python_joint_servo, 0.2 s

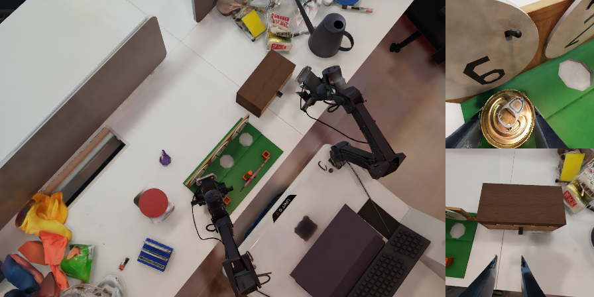R joints -20 60 64 -55 -18 -21, 281 -351 222, 64 7 -76, 11 -99 0, 28. L joints -27 88 32 15 0 1, 335 129 40, 65 -35 -67, -47 -88 0, 53. Camera 152 249 1498, 16 -18 -97, -76 -65 0
right.servo_j([-0.348, 1.039, 1.116, -0.961, -0.316, -0.365])
right.gripper.move(0.028)
left.servo_j([-0.479, 1.527, 0.558, 0.258, -0.008, 0.024])
left.gripper.move(0.053)

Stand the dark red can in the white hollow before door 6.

right.gripper.move(0.029)
left.servo_j([-0.479, 1.526, 0.561, 0.299, -0.006, 0.024])
left.gripper.move(0.012)
